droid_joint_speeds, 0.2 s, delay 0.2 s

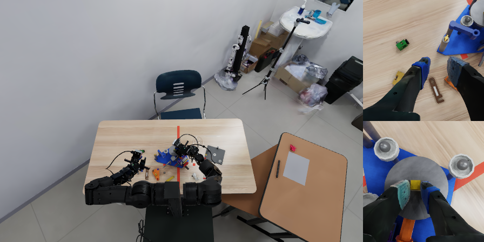R joints 37 14 -53 53 29 27 -23, 375 23 87, 37 62 -69, 85 -52 -1, 12. L joints 19 -94 26 120 -78 13 -4, 270 219 206, 72 -27 -64, -35 -94 0, 21. Camera -172 -30 1359, 53 0 -85, -1 -100 -1

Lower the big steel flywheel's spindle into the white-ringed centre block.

[-0.02, 0.02, 0.04, 0.06, 0.04, -0.01, -0.02, 1.00, 0.00, 0.00, 0.00, 0.00, 0.00, 0.00, 0.00, 0.76]
